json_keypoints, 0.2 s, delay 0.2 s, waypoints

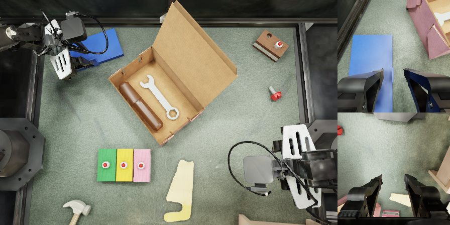R -18 -247 166, 1 1 -100, -99 -10 -1, 43. L 276 242 71, 19 -50 -85, -94 -34 0, 30. Camera -1 2 712, 18 1 -98, 1 -100 0
{"right": {"points": [-18.5, -247.9, 286.3, 13.3, -243.6, 166.5, -48.9, -250.0, 166.1]}, "left": {"points": [253.2, 302.0, 172.4, 252.0, 233.5, 70.8, 299.1, 250.7, 71.0]}}

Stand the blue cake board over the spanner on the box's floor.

{"right": {"points": [-18.2, -247.3, 286.6, 13.1, -243.2, 166.7, -48.6, -249.5, 166.5]}, "left": {"points": [254.5, 302.9, 167.2, 256.0, 236.4, 65.2, 295.6, 250.8, 65.1]}}
